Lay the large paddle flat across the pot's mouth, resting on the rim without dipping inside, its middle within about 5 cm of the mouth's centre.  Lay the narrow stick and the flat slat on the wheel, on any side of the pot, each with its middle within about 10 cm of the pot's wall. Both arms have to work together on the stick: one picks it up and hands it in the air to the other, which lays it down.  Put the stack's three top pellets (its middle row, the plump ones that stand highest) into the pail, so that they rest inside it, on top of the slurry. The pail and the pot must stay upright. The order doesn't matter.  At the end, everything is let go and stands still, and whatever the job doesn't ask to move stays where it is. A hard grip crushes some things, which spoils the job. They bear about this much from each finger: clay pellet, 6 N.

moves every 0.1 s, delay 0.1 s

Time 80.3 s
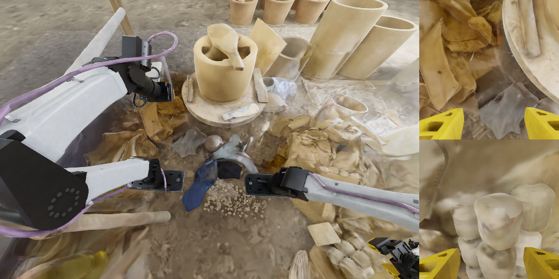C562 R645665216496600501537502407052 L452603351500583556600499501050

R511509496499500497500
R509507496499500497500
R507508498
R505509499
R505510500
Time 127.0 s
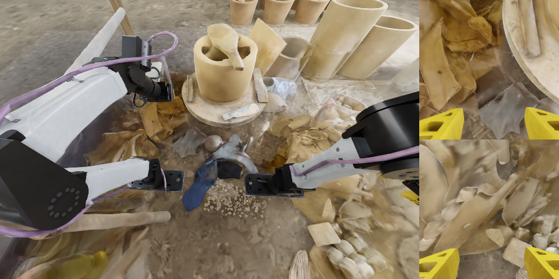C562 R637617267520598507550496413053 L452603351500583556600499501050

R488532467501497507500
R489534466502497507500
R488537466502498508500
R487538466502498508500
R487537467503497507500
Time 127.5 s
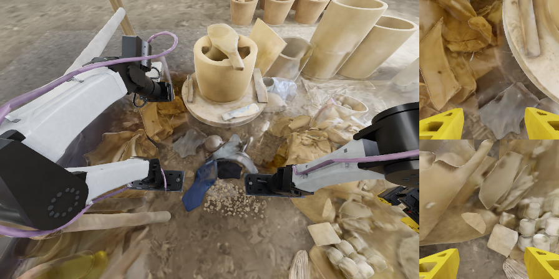C562 R634624250516599505548496413053 L452603351500583556600499501050

R487536467502497507500
R487536467502498507500
R488536467502498507500
R488535465502498506500
R490533463501498506500
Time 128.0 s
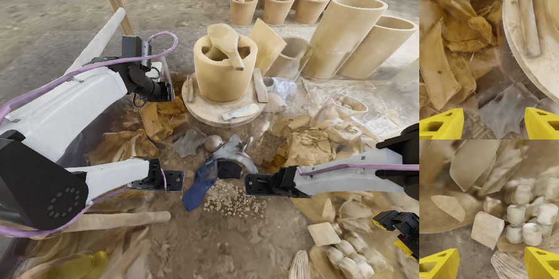C562 R630633235512599504548498412053 L452603351500583556600499501050

R491531461501498505500
R492531462500498505500
R490532463501499506500
R489533463501499506500
R488533464501499507500
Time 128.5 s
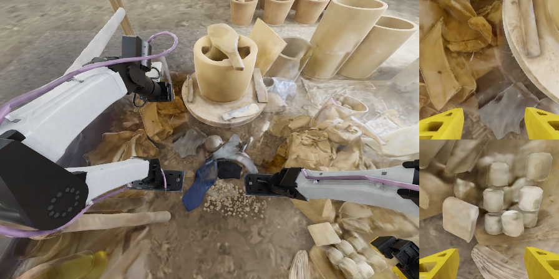C562 R628641218509600502547497412053 L452603351500583556600499501050

R489537470501499507500
R489539479502499507500
R490540487502499507500
R491537491502499507500
R492532493502499506500
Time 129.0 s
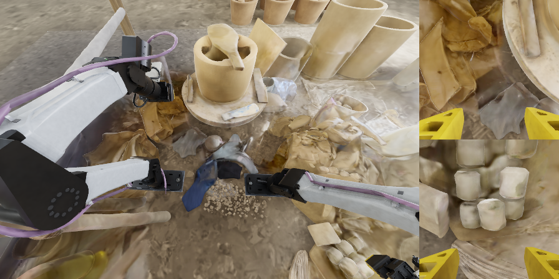C562 R626649207505600500547497412053 L452603351500583556600499501050

R493527495502500505500
R492526498503500505500
R492526501503500505500
R492527503504500506500
R491528505504501506500
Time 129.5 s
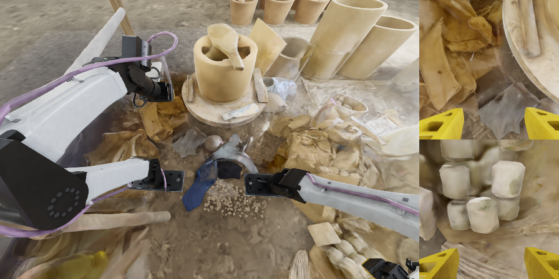C562 R626654204504600498548496412053 L452603351500583556600499501050

R492528505504501506500
R491527506504501506500
R492524506504501505500
R492521507504501505500
R492519507504501504500
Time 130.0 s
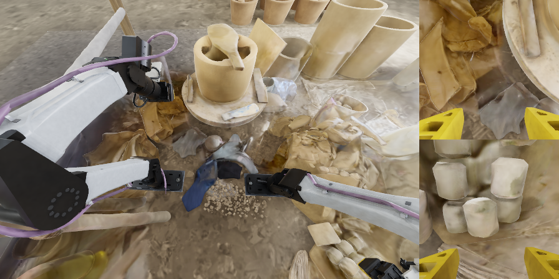C562 R626657203502600497548496412053 L452603351500583556600499501050

R492519508504501505500
R492519508505501505500
R491519509505501505500
R491516508504501504500
R494509506503501503500
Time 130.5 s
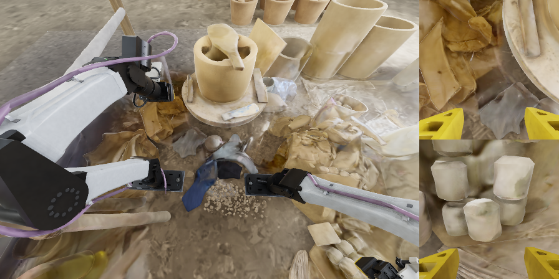C562 R625660203500600499548499412053 L452603351500583556600499501050

R496503504
R497502504
R497502504
R497502503
R497501503
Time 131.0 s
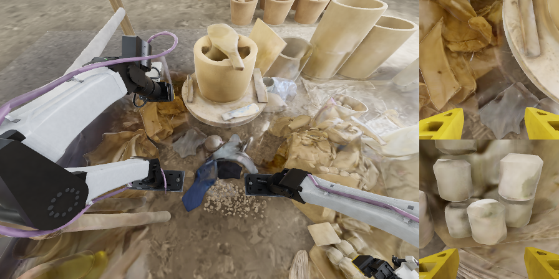C562 R625661204499600500548500412053 L452603351500583556600499501050

R498501502
R499501502
hold
hold
R499510501500497500500
R498517501500495500500
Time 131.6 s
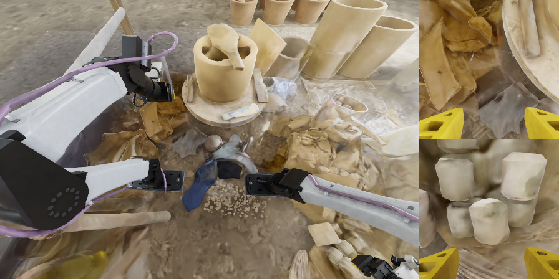C562 R624661204498600500547501412053 L452603351500583556600499501050

R499522500500494500500
R502519498499494499500
R505514495498494498500
R506510494497494497500
R505506494497495497500
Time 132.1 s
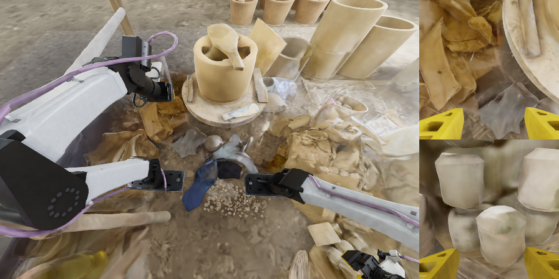C562 R622669206496600503550504414053 L452603351500583556600499501050

R505506495497496497500
R504507496498497498500
R504509496498497498500
R504510496498498498500
R504506497499498498500
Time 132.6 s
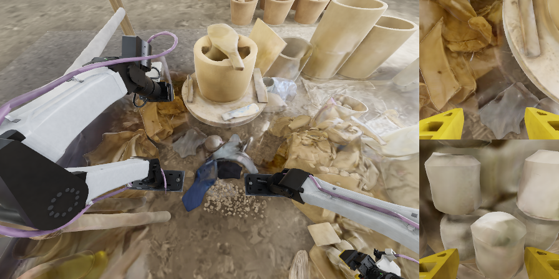C562 R623672206497600501552503415053 L452603351500583556600499501050

R503503497499498499500
R503501497
R503500497499498498500
R504500497499498498500
R504500497499498498500
R503500497
R503500498
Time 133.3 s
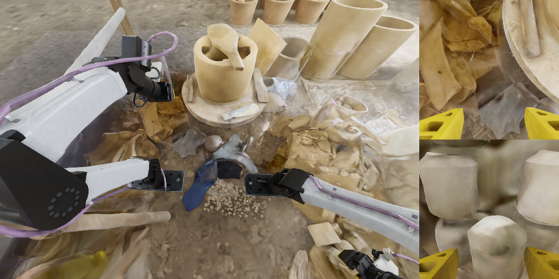C562 R623673205497600501553502415053 L452603351500583556600499501050

R502500498
hold
hold
hold
hold
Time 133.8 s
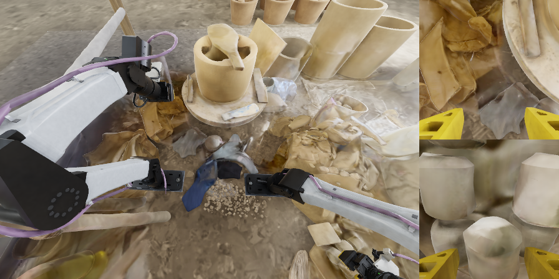C562 R624673205498600500554501416053 L452603351500583556600499501050

R500500501500500500494
R501500501500500500494
R500500501500500500488
R500500501500500500492
R500500501500500500495
hold
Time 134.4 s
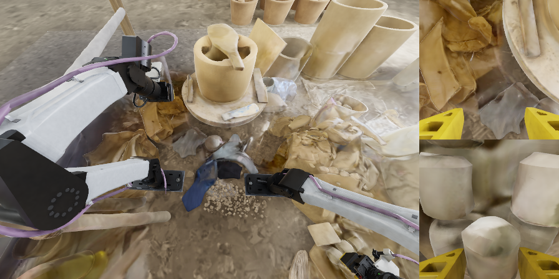C562 R624673205498600500554501416041 L452603351500583556600499501050

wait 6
R500487501
R500475501
R500462502
R500449503
R503442506500500498500
R506441509499501497500
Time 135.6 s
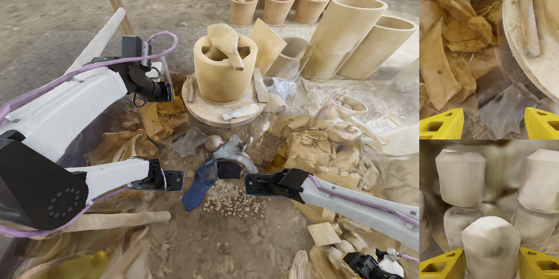C562 R622667206497600502554503416040 L452603351500583556600499501050

R509447518500500496500
R509453528501500496500
R509459535502500496500
R509462538503501496500
R510464537502502495500
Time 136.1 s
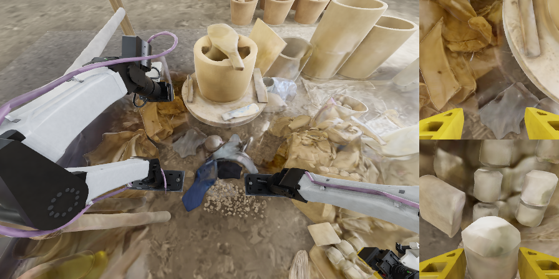C562 R624651214500600503555502417040 L452603351500583556600499501050

R511464536502502494500
R511464536502503494500
R511464536502503493500
R511465536502503493500
R510465537502503493500
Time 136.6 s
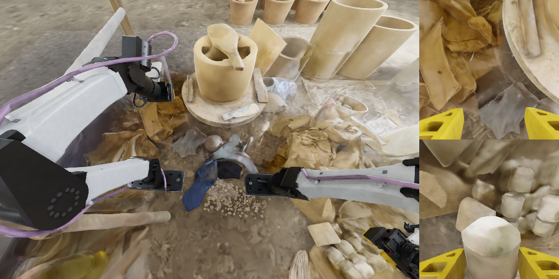C562 R627642229504600506556503417040 L452603351500583556600499501050

R511465537502503493500
R510465537502503493500
R510466537502503493500
R510466537502503494500
R510466537503503494500
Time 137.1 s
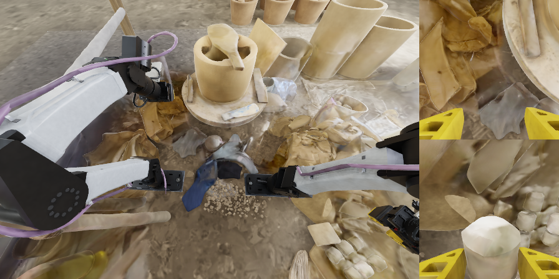C562 R630631245510599509556502417040 L452603351500583556600499501050

R509466538503503494500
R510465537503504493500
R511464537502504492500
R513464537502503491500
R514465537502503491500
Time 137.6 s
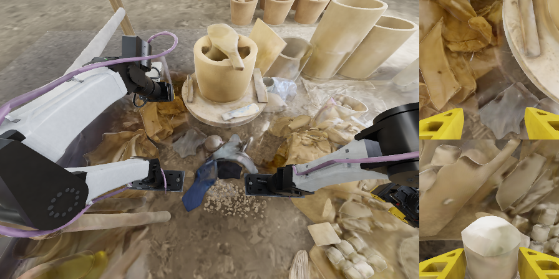C562 R632624259512599512556503417040 L452603351500583556600499501050

R516465538503503491500
R518464540503503490500
R519462540503503489500
R518463541503503489500
R519464542503504489500
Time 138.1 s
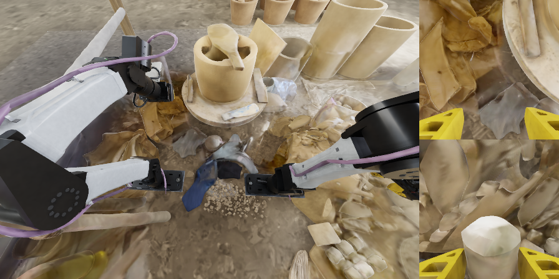C562 R634618275514598515558504418040 L452603351500583556600499501050

R519465542503504489500
R520467542503503489500
R520468542503503488500
R521470541503503489500
R522473541502503489500
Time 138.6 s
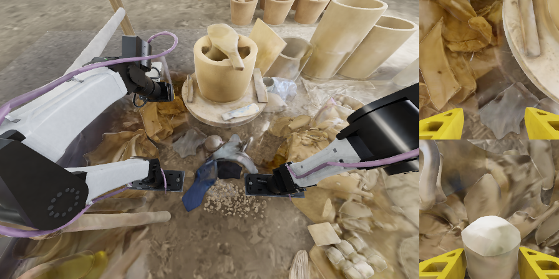C562 R636613292518597518560504420040 L452603351500583556600499501050

R525475542502503488500
R526479543502503489500
R526481544503503489500
R528481545503503488500
R528480545503503488500
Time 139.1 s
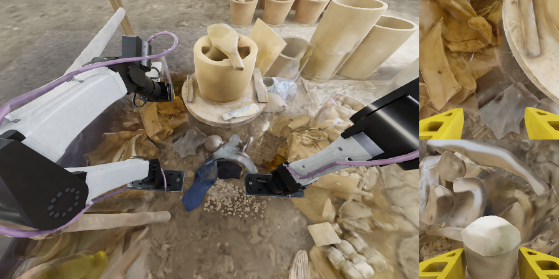C562 R638610310520596520562504421040 L452603351500583556600499501050

R529481546504502488500
R529482547504502488500
R528483547504501488500
R528483549505501488500
R528482550505501488500
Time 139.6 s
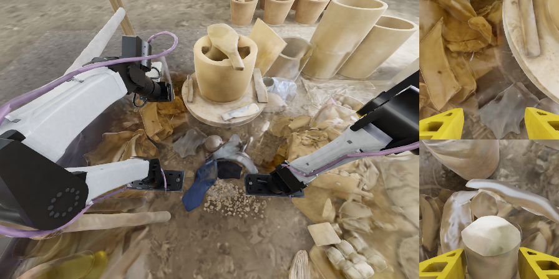C562 R642611327522595522564503423040 L452603351500583556600499501050

R528481550506501488500
R525480536505502488500
R523480533505502489500
R522480530505502489500
R523480532505502489500
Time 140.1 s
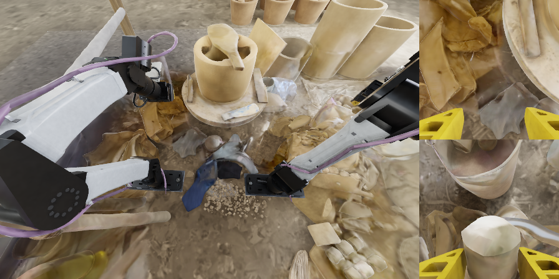C562 R645612341524594524566503425040 L452603351500583556600499501050

R520482530505501490500
R519482527505502490500
R519481523505502490500
R519480521505502490500
R519479520505502490500
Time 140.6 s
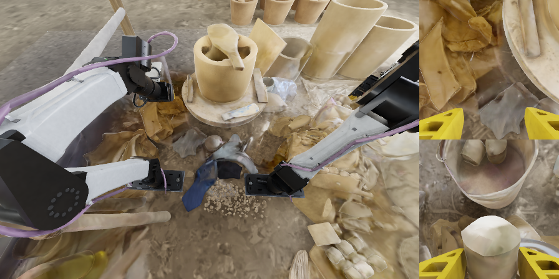C562 R647613348525594525567502426040 L452603351500583556600499501050

R518479520505502490500
R517479520505501490500
R517480519504501490500
R516480517504501491500
R516480513504502491500
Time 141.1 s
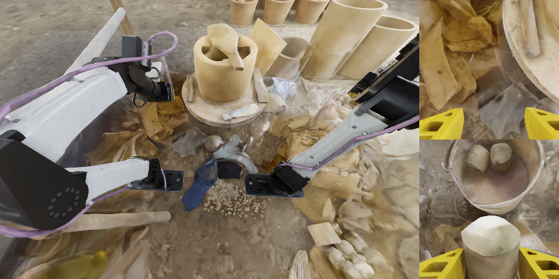C562 R648613352526593526568502426040 L452603351500583556600499501050

R514480510504502492500
R514481509504502492500
R514481509504502492500
R514481509504502492500
R512483508504502492500
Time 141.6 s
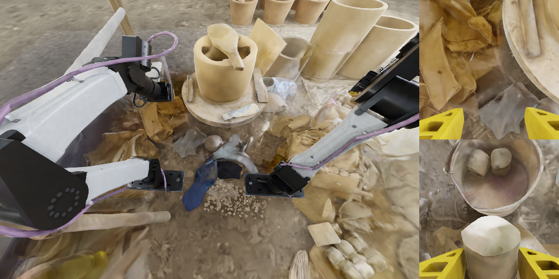C562 R649612353527592527567501426040 L452603351500583556600499501050

R509488507503501494500
R505493504502501496500
R503494502
R502495501
R500496500
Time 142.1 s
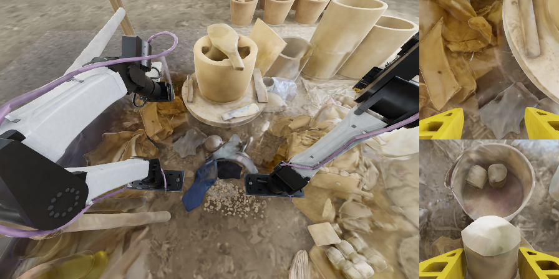C562 R652609355533590528566500425040 L452603351500583556600499501050

R500496500
R499497500
R499497500
R499497500
R499497500
R499497500
R499497500
R499497500
R499497500
R499497499
R500497499
R500498499
R499499499
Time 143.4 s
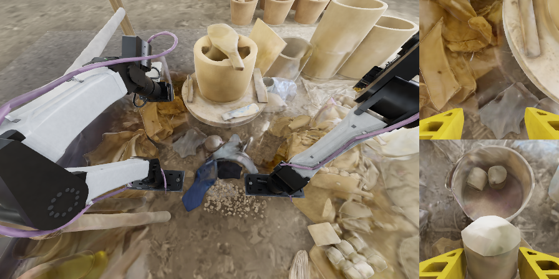C562 R652609355533590529566499425040 L452603351500583556600499501050

R500500499
R500501500
R500501500
hold
R508512507499499502500
R515522515498498504500
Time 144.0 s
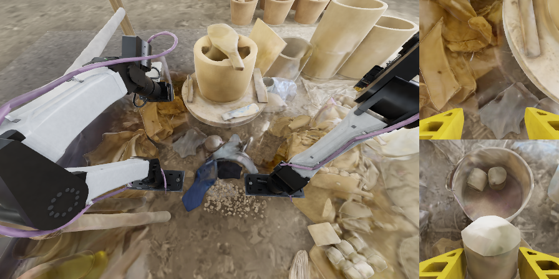C562 R652608355534589529566499425040 L452603351500583556600499501050

R520530520497497505500
R521547520494497509500
R517558517492496512500
R516559517492495512500
R511560512491496513500
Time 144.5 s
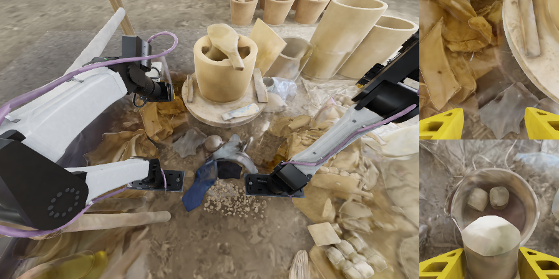C562 R662613364533590529567500426040 L452603351500583556600499501050

R505560506490496513500
R500558500490497514500
R495551495490497513500
R494547494492498511500
R493543494493498509500
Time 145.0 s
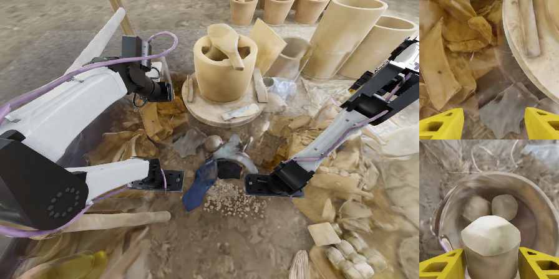C562 R667626369525594525568501427040 L452603351500583556600499501050

R494539494494498508500
R496539496495498507500
R497538496495498507500
R496538496495498507500
R496537496496498506500
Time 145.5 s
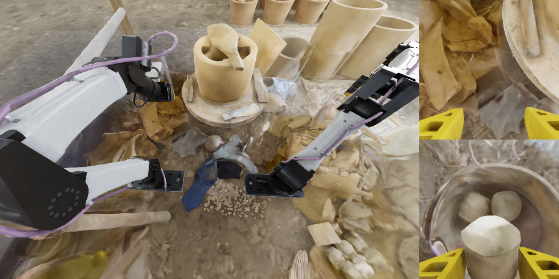C562 R667631369523595522569501427040 L452603351500583556600499501050

R495536494496498506500
R495536494496498506500
R497532496496498506500
R498528497497498505500
R497528497497498505500
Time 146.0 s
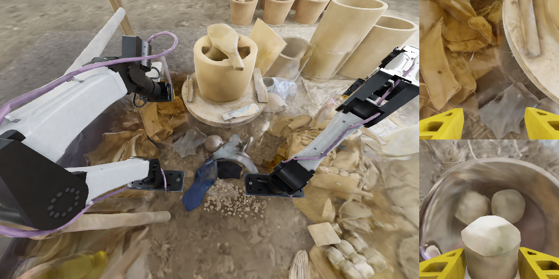C562 R667634370522595522569501427040 L452603351500583556600499501050

R493530493496498506505
R493530493496498506505
R494529493496499506500
R495522495497498505500
R495520496497498505500
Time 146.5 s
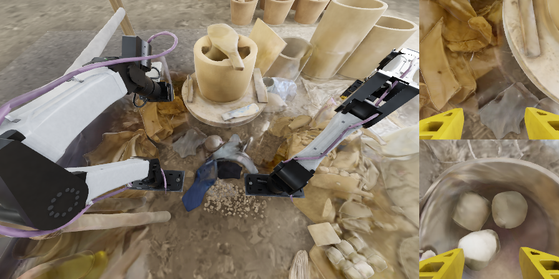C562 R667637370521595521569501428045 L452603351500583556600499501050

R495519496497499504500
R495517496497500504500
R496510496498500503500
R497506497
R498503498
